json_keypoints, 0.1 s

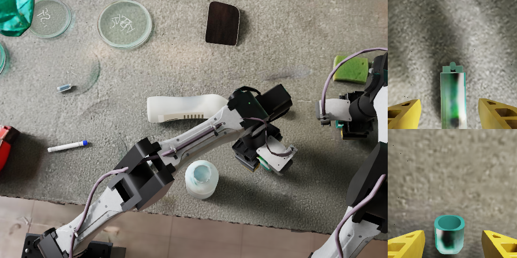R 404 -365 22, 0 8 -100, 99 12 1, 49. L 289 -164 28, -24 -36 -90, -81 59 -2, 51. Camera 53 -19 1049, 27 3 -96, 12 -99 0
{"right": {"points": [403.4, -374.9, 141.7, 369.1, -368.9, 21.7, 438.0, -360.7, 22.5]}, "left": {"points": [317.8, -120.8, 136.4, 260.1, -143.3, 27.6, 317.8, -185.1, 29.0]}}

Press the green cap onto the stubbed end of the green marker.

{"right": {"points": [401.5, -374.5, 131.6, 365.9, -367.7, 12.0, 434.7, -360.4, 12.0]}, "left": {"points": [310.9, -122.7, 125.9, 253.1, -145.2, 17.4, 309.9, -185.3, 17.8]}}
